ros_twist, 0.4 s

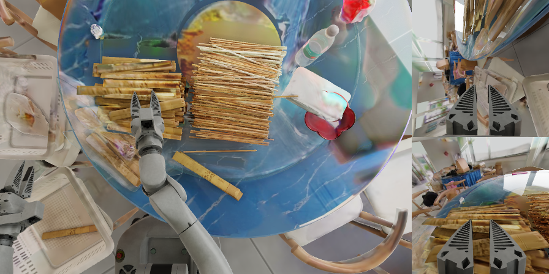R 864 31 110, 82 22 -54, 14 -97 -18, 49. L 613 426 108, 81 15 -56, -55 -14 -83, 36. Camera 667 -175 1007, 6 -1 -100, 1 -100 1

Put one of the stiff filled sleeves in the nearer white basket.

right_twist: {linear: {x: 0.001, y: 0.024, z: 0.001}, angular: {x: 0.00, y: 0.00, z: 0.00}}
right_gripper: {position: 0.051}
left_twist: {linear: {x: 0.206, y: -0.154, z: 0.087}, angular: {x: -0.01, y: -0.18, z: -0.43}}
left_gripper: {position: 0.035}
